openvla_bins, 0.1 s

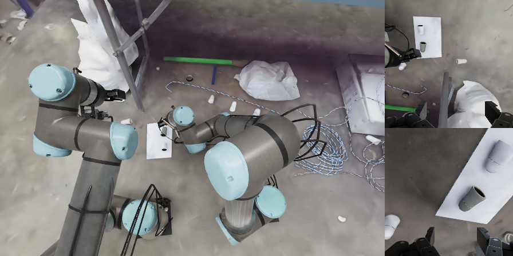R -126 -39 1067, -31 3 95, -87 38 -30, 66. L -298 -103 720, -4 -3 100, -100 9 -4, 88. Camera 1007, -2 -47 -88

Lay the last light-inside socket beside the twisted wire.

128 128 128 128 128 128 191 128 128 128 128 128 128 255
